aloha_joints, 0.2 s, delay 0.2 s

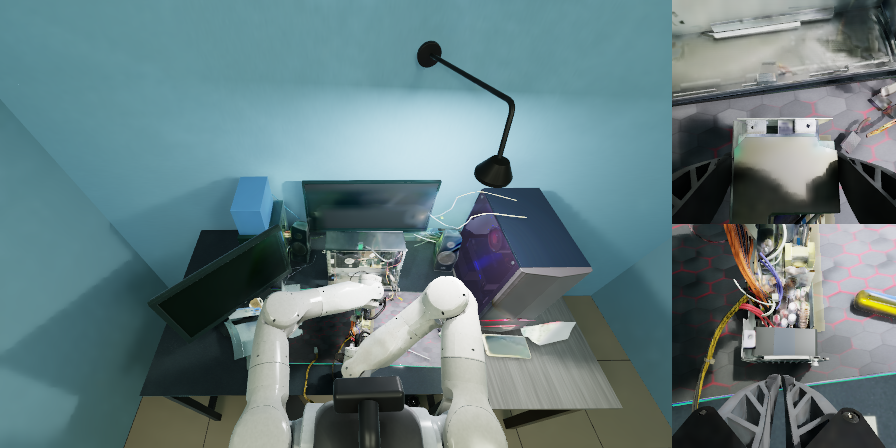R joints -170 79 143 -127 162 -44 -67, 270 -19 65, 40 -7 -91, -18 -98 0, 5. L joints 5 -86 21 -71 -149 21 58, 491 -66 52, 34 -6 -94, -18 -98 0, 68. Camera -50 56 1165, 65 -1 -76, -3 -100 -1
[0.079, -1.495, 0.360, -1.245, -2.596, 0.362, 1.005, 0.82, -2.966, 1.379, 2.500, -2.217, 2.827, -0.762, -1.177, 0.06]

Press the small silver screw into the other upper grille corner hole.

[0.079, -1.495, 0.360, -1.245, -2.596, 0.362, 1.005, 0.33, -2.977, 1.399, 2.508, -2.193, 2.832, -0.760, -1.182, 0.00]
